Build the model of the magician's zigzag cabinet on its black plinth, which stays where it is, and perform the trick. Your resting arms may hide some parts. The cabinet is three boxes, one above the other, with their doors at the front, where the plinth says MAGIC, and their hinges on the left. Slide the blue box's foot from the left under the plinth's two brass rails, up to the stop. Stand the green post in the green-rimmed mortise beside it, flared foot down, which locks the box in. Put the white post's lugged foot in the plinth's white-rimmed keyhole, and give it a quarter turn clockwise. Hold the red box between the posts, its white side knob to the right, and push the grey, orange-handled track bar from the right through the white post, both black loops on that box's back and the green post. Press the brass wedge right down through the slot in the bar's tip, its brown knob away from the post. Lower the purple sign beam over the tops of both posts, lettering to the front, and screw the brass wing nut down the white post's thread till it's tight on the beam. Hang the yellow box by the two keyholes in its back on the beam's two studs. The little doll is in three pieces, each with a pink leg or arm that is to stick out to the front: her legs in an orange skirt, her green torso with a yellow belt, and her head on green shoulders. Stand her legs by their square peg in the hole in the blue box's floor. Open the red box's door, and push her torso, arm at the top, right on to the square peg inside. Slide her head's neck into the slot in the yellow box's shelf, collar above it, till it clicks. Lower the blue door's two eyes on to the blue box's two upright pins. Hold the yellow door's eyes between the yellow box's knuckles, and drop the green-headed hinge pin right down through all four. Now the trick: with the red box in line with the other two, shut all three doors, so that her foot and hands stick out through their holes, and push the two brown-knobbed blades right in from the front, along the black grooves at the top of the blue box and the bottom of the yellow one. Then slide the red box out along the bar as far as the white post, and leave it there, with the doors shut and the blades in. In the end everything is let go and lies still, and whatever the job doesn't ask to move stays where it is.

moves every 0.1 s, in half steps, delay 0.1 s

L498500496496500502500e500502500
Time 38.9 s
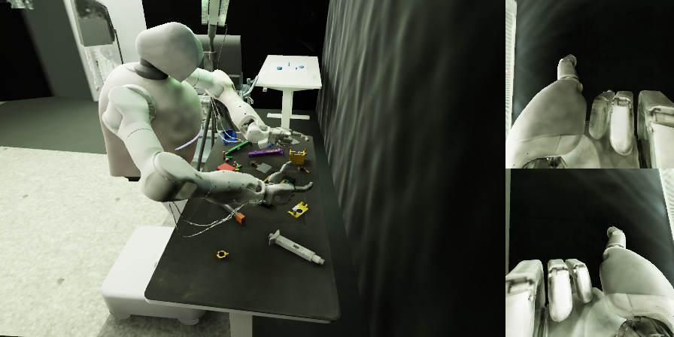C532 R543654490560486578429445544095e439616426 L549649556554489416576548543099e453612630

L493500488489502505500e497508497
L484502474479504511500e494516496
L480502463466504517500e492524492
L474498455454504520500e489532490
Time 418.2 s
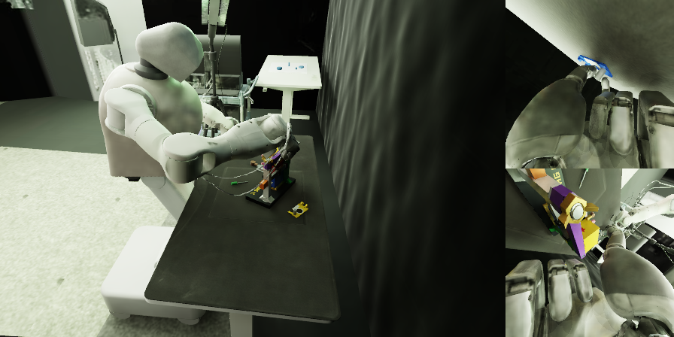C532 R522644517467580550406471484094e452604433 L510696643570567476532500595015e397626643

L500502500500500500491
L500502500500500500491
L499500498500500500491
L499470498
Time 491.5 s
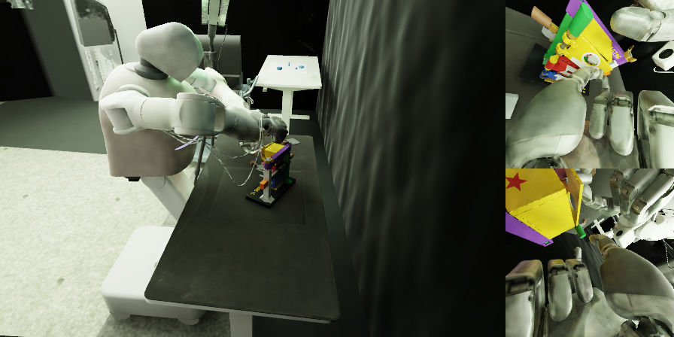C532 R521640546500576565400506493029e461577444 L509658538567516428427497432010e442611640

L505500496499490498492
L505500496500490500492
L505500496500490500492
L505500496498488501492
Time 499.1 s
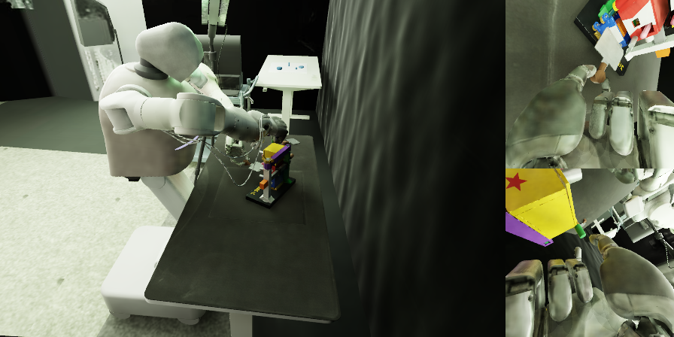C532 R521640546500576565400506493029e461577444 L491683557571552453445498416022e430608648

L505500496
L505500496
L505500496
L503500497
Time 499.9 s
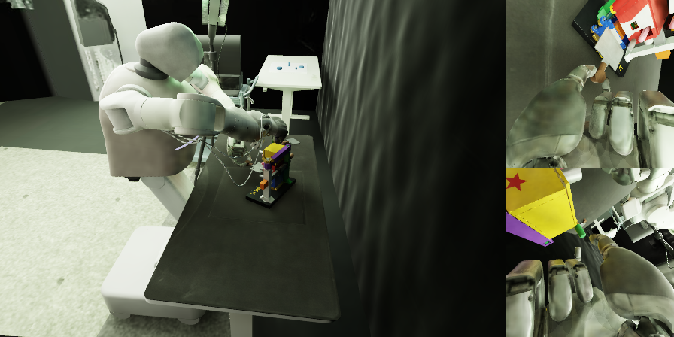C532 R521640546500576565400506493029e461577444 L494683556571552453445499416022e431609647

L505500496
L505500496
L505500496
L505500496
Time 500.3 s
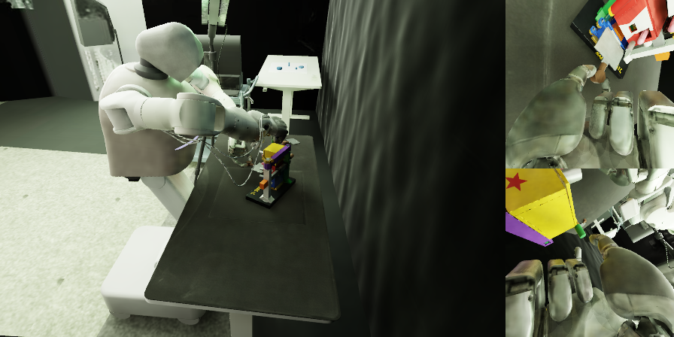C532 R521640546500576565400506493029e461577444 L495683555571552453445499416022e432609647

L505500496
L505500496
L505500496
L505500496
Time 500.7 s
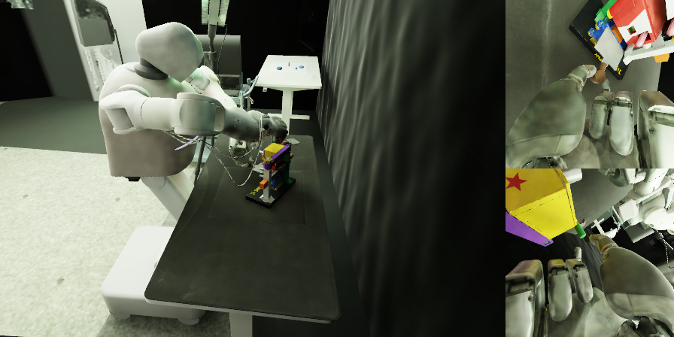C532 R521640546500576565400506493029e461577444 L496683554571552453445499416022e433610646

L505500496
L505502496
L505502496
L505500496
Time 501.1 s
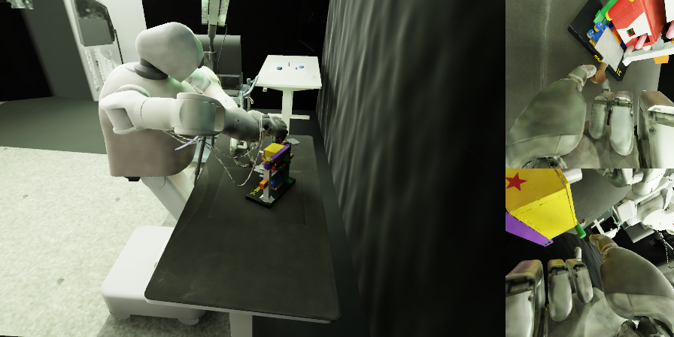C532 R521640546500576565400506493029e461577444 L497683553571552453445499416022e434611645

L505500496
L505500496e497510497
L505500496e497510497
L503502497
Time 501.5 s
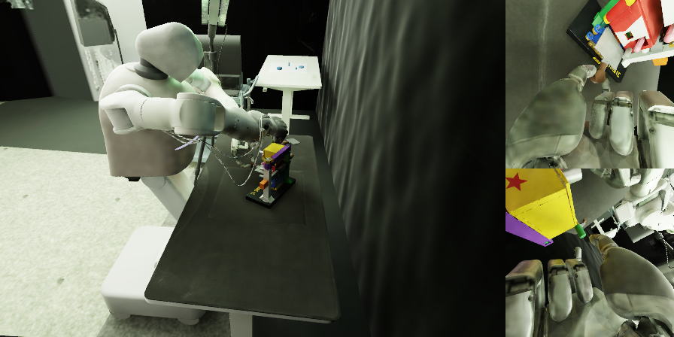C532 R521640546500576565400506493029e461577444 L498683552571552453445499416022e434612644

L505500496
L505500496
L505500496
L505500496
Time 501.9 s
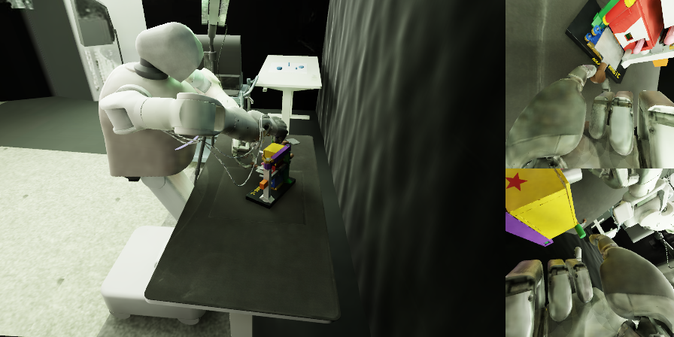C532 R521640546500576565400506493029e461577444 L499683552571552453445499416022e435613644

L505500496
L505500496
L505500496
L505502496
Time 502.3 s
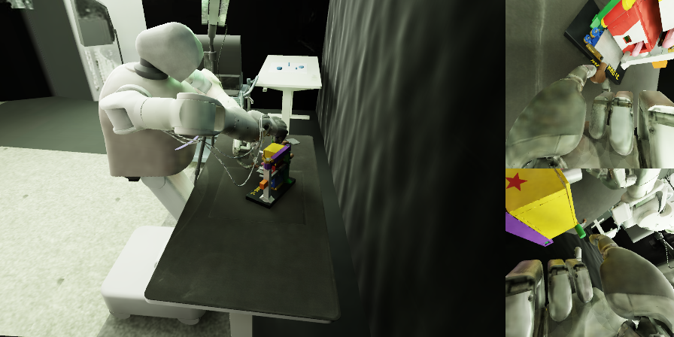C532 R521640546500576565400506493029e461577444 L501683551571552453445499416022e435613643

L505502498
L505500498
L505500496
L505500496
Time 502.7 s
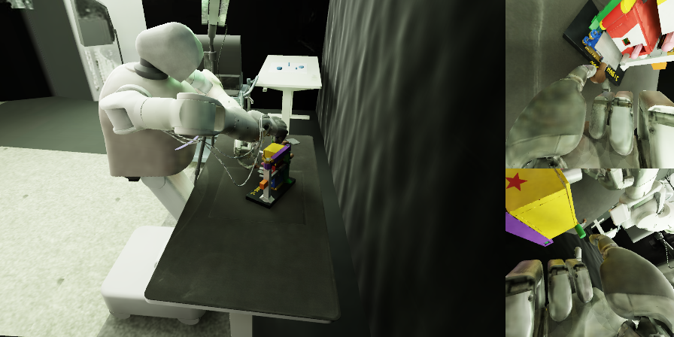C532 R521640546500576565400506493029e461577444 L502683550571552452445499416022e436614642

L505500496
L505502496
L505502496
L505500496
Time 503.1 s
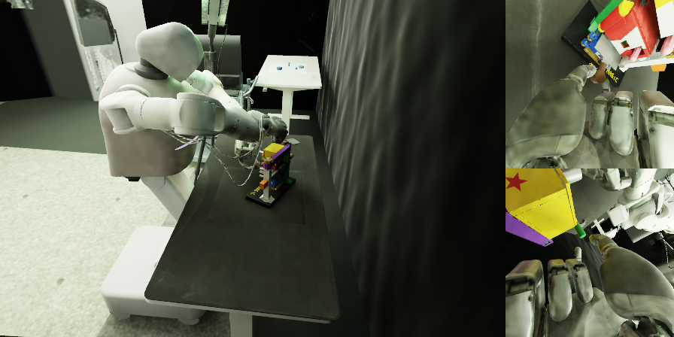C532 R521640546500576565400506493029e461577444 L503683549571552453445499416022e437615641

L503500497
L505500496
L505500498
L505502496
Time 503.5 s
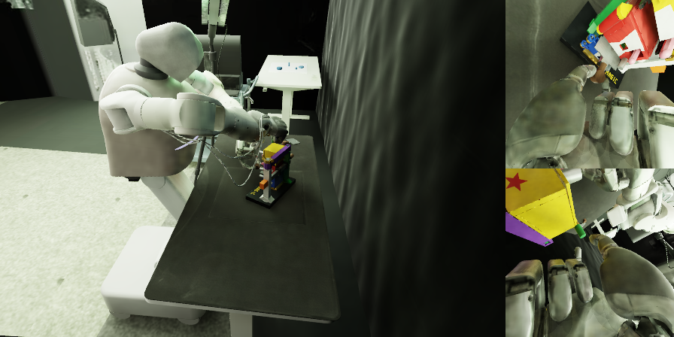C532 R521640546500576565400506493029e461577444 L504683549571552453445499416022e438615641

L505502496
L503500497
L504500498
L505500498
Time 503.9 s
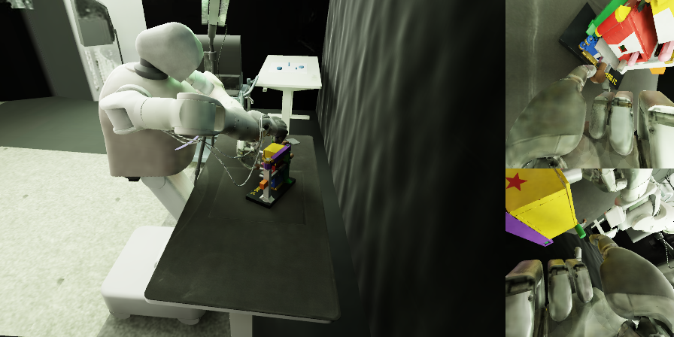C532 R521640546500576565400506493029e461577444 L505683548571552453445499416022e439615640

L505500496
L505502496
L507502495
L505500496
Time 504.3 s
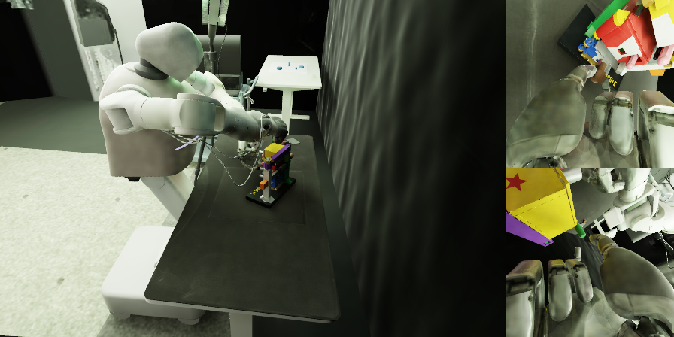C532 R521640546500576565400506493029e461577444 L507683547571552453445499416022e439616639

L505500496
L505500496
L505500496
L505500496
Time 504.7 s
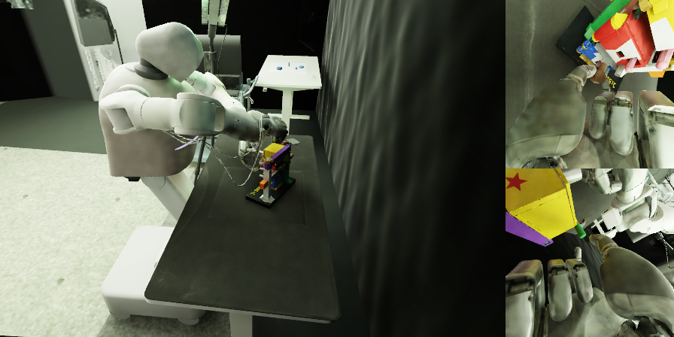C532 R521640546500576565400506493029e461577444 L508683546571552453445499416022e440616638

L505500496
L505502496
L505502496
hold
